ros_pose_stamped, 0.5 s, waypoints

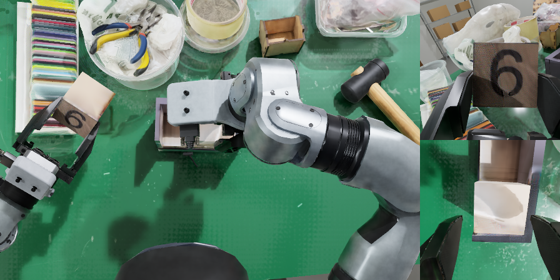R 269 -40 105, 1 26 -97, 100 -5 -1, 59. L 283 151 121, 80 -60 -1, -57 -76 -32, 52. Camera 130 -7 746, 18 -3 -98, -5 -100 2
right_pose: {position: {x: 0.2692, y: -0.0404, z: 0.1047}, orientation: {x: -0.720, y: -0.681, z: -0.091, w: 0.093}}
right_gripper: {position: 0.0587}
left_pose: {position: {x: 0.2829, y: 0.1512, z: 0.1206}, orientation: {x: 0.629, y: -0.330, z: 0.695, w: 0.110}}
left_gripper: {position: 0.0515}

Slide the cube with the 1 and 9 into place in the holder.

right_pose: {position: {x: 0.2690, y: -0.0407, z: 0.1039}, orientation: {x: -0.721, y: -0.681, z: -0.090, w: 0.094}}
right_gripper: {position: 0.0588}
left_pose: {position: {x: 0.2833, y: 0.1606, z: 0.1182}, orientation: {x: 0.620, y: -0.304, z: 0.716, w: 0.103}}
left_gripper: {position: 0.0370}
